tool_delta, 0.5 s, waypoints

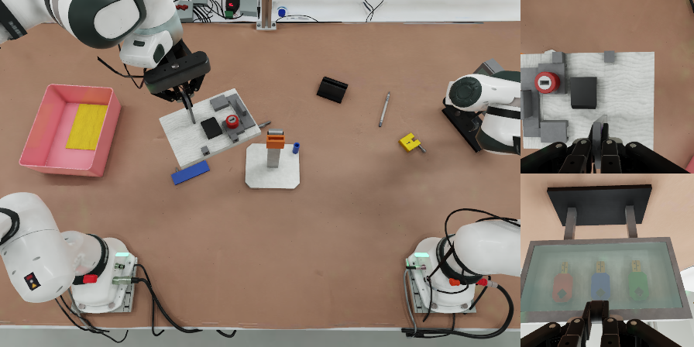R 727 800 556, 73 58 37, -45 0 89, 15. L -173 628 419, 8 98 -15, -89 0 -45, 8. Camera 1036, 0 93 36, 100 0 0

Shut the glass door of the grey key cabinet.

R500501502501500500521 L500500500500500500492
